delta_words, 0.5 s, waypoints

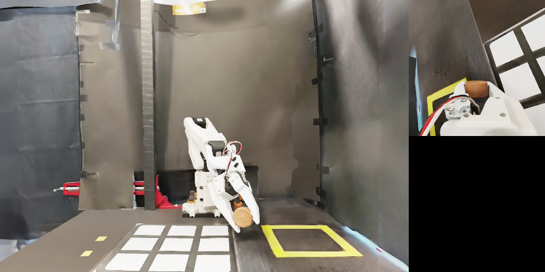R 64 150 441, 22 73 -65, -82 50 29, 29. Camera 193, 0 2 100, 100 2 0

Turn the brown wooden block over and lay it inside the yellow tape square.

R right 51 down 7 away 3 tipnear 14 ccw 27 tipleft 11 close 29
